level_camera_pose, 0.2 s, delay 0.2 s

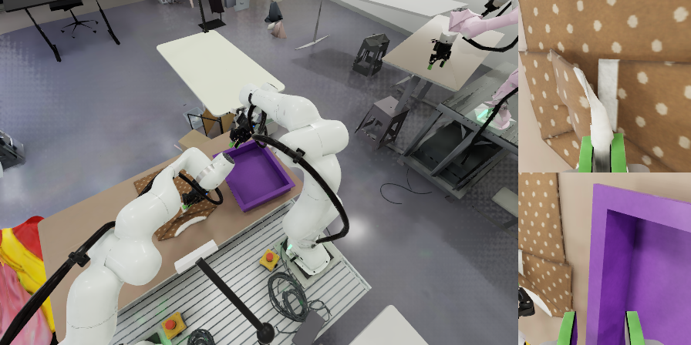R -130 920 820, -55 75 -38, 62 67 42, 35. L -348 1022 526, -64 71 -29, 59 70 41, 12. Camera 1081, 0 82 58, 100 0 0
R467730455445575462562567542035 L413756382436571471559570541012

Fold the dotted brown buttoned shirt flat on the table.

L414753384437572472560568541035
